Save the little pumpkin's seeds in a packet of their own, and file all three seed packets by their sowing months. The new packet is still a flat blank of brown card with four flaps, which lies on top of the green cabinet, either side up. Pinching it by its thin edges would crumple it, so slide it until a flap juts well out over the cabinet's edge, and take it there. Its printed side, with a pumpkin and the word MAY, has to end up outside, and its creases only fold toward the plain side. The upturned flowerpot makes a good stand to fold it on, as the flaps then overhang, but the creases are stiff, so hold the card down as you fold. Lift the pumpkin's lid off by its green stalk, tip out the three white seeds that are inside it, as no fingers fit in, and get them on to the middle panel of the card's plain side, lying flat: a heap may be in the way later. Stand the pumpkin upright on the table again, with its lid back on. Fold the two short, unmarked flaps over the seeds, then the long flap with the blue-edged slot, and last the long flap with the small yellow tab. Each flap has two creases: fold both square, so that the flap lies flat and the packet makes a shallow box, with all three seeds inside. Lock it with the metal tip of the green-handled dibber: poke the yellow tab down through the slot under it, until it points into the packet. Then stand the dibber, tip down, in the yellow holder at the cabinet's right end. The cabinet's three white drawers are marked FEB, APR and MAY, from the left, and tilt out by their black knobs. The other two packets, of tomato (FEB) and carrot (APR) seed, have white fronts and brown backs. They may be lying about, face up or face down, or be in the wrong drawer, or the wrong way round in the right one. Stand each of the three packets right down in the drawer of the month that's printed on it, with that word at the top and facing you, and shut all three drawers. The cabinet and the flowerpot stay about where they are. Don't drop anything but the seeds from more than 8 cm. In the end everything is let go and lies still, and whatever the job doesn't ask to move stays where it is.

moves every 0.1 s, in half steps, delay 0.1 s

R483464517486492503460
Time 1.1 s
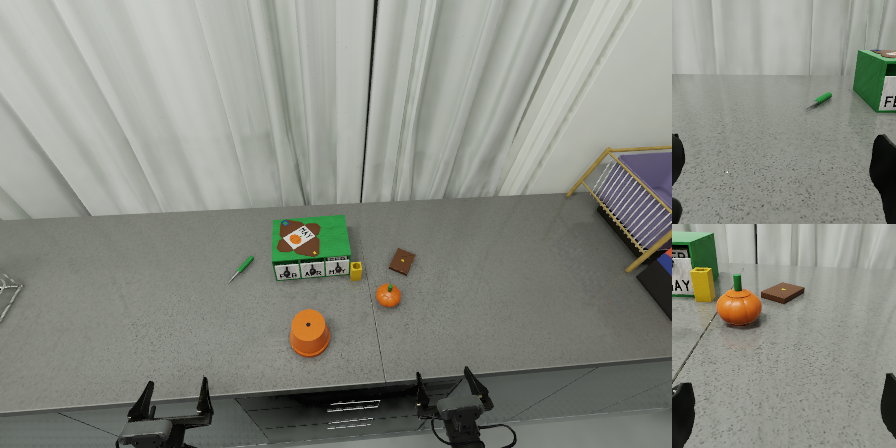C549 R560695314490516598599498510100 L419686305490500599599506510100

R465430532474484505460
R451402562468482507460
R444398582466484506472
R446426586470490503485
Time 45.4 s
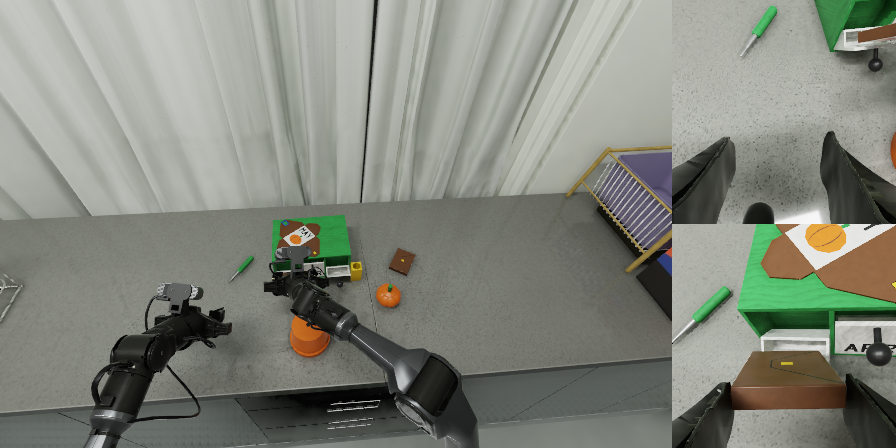C549 R471685368469567568595522521058 L432672338510571569599497489045

R502490504506498500490 L495504512498500492500
R504488504506500500490 L499508516498500494500
R504486504506500500490 L503508518498498494500
R504484502506500500490 L505506520500498494500
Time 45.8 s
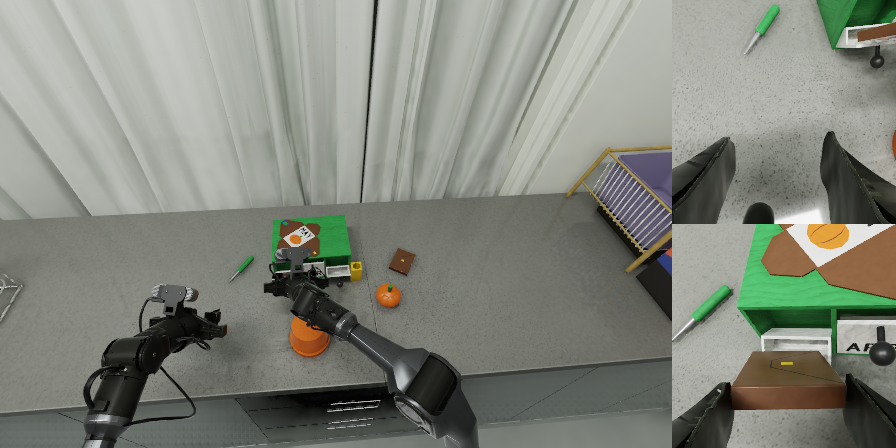C549 R471685369468566568595523522058 L431671336510572569599497488045

R504484502506500498490 L503506522500496492500
R504484502506500498490 L503506522500496492500
R504486502 L503506520500498494500
R502488500 L503504516
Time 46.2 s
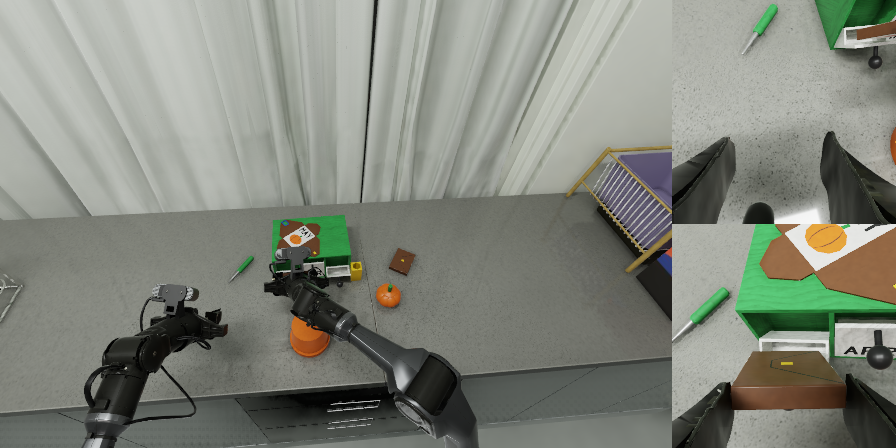C549 R471685369469566569595522522058 L431671337511572569599496488045

R502490498 L501502512
R500490498 L500500506
R500492498
R500492498
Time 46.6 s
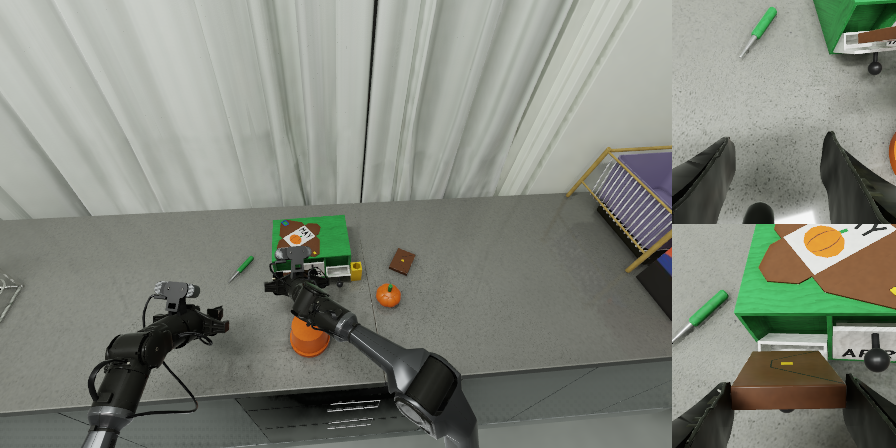C549 R472685369469565569595521522058 L431672339512571569599494489045

R500494498
hold
hold
hold
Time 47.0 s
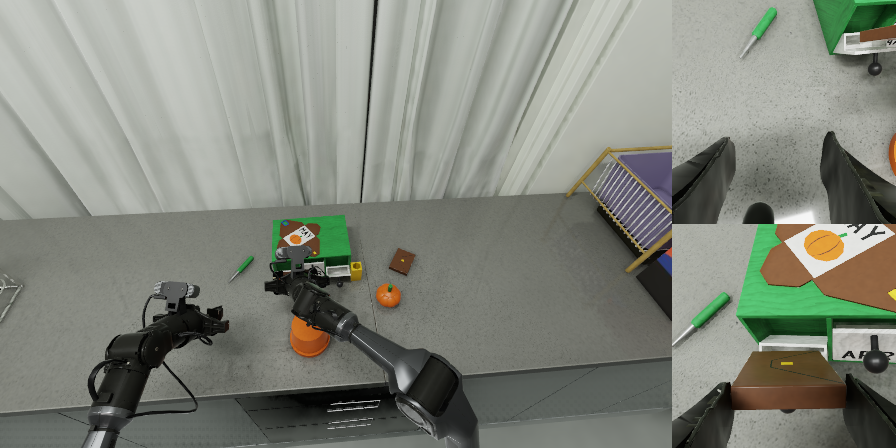C549 R472684369469565570595522522058 L431672339512571569599494489045

hold
R498514494
R496526490
R496534502
R493532514
R493526518
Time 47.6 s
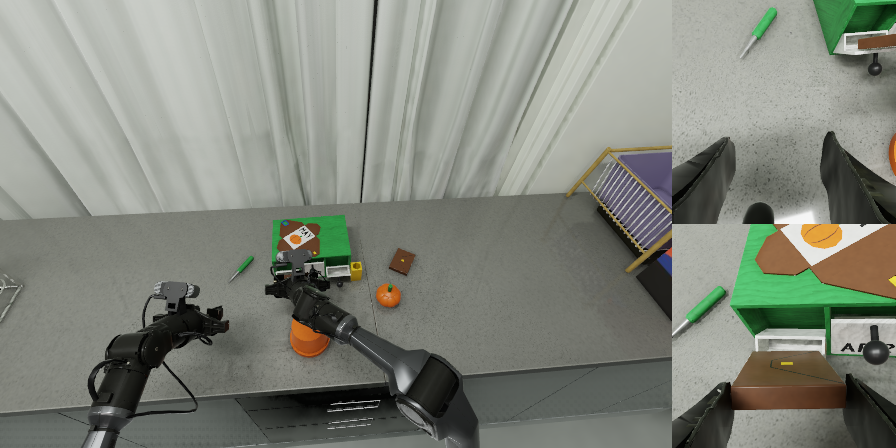C549 R472686369469565570595522522058 L431672339512571569599494489045

R497530518
R509526518
R517522517
R515524517
